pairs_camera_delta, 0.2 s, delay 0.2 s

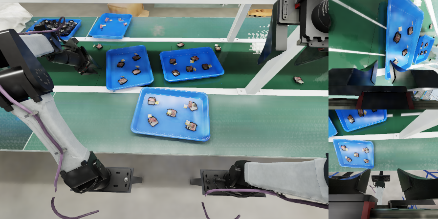R 288 -126 311, 2 2 100, 100 5 -2, 87. L -350 -209 655, 35 -15 92, 80 -46 -38, 37. Camera 525, -1 -49 -87

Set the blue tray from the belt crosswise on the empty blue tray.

L: position x=+7 y=-8 z=+1 rotation rx=+1.0 ry=+2.3 rz=-0.3 grip=-1
